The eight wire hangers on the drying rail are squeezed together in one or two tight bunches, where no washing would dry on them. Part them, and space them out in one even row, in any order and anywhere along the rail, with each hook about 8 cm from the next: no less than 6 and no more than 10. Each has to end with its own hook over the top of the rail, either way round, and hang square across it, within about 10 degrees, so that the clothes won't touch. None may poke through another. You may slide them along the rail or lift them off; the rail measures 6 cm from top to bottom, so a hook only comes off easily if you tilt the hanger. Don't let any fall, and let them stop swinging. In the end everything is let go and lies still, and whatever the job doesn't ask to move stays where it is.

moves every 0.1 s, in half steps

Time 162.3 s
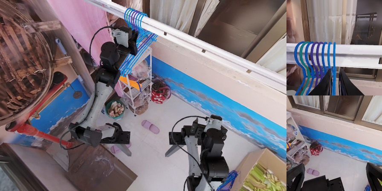C563 R576683308531547583595490470098 L492622398549487586587498450014

L516486533
L510470517506500498500
L503462505508500497500
L499460496508500497500
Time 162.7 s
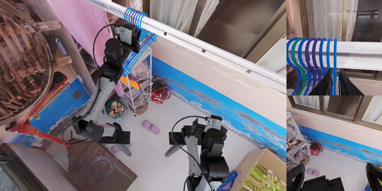C563 R576683308531547583595490470098 L494623402549488586587498450014

L497464492508500497500
L497468492508500497500
L497470492506500498500
L497470492506500498500
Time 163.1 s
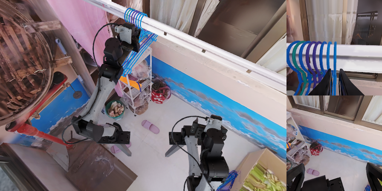C563 R576683308531547583595490470098 L494621402549486586587498450014

L498476494
L498490497
hold
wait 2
L506498508
